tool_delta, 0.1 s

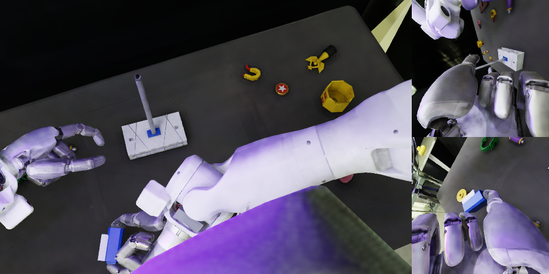R -168 694 74, -90 42 12, 8 -12 99, 54, tips -35 -64 204, -33 -129 202, -14 -76 99, 6 -79 90, 22 -88 79. L -195 632 228, 89 46 -1, -24 48 84, 40, tips -48 72 198, -44 120 198, -18 73 100, 1 74 93, 22 80 85. Camera 789, 0 93 38, 100 0 0

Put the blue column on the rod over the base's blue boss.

R506513498500502500458t500500500i500500500 L502496498501500496503t500500500i500500500r500500500
